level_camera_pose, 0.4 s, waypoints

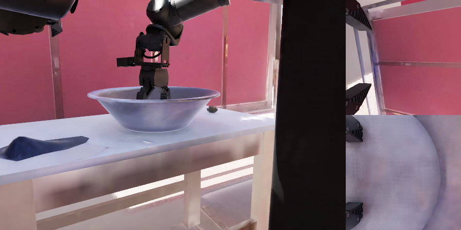R -56 196 882, 0 100 0, 50 0 86, 102. L -406 -77 854, -36 27 89, 93 0 37, 108. Camera 201, 0 18 98, 100 0 0
R486549470500600500550500586102 L398481464464527589593500537108

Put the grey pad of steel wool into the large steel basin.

R486547470500600500550500586104
